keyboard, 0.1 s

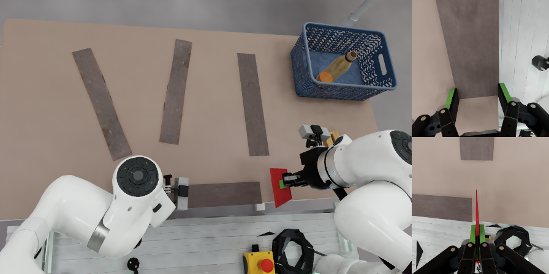R 377 761 144, -20 98 -2, 98 20 9, 4. L -9 850 106, 1 100 0, 8 0 -100, 64. Camera 857, 19 93 32, 98 -20 0

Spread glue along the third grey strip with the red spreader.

R> d25 r5 w12 q1 l1 x4 L> r3 x40
